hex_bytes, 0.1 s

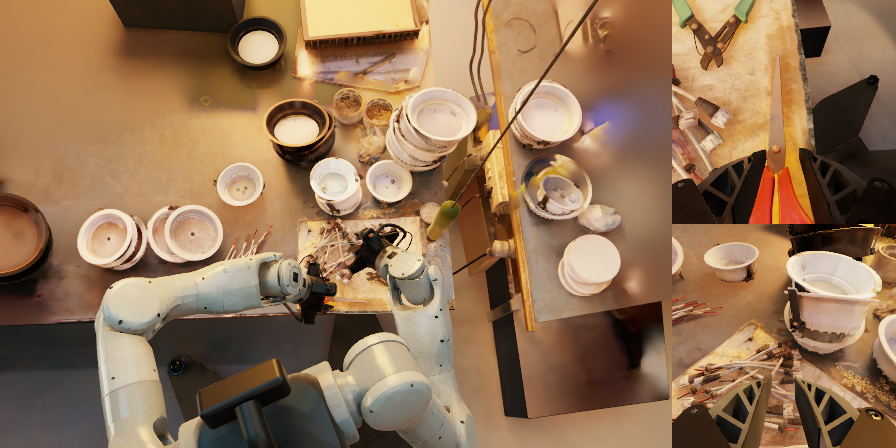R 44 1281 372, -48 68 55, 76 1 65, 18. L -21 1361 237, 46 89 -5, -8 -1 -100, 27. Camera 1377, 0 95 31, 100 0 0

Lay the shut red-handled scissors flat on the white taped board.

800800800800800800C9F80F8017D5800800800A71
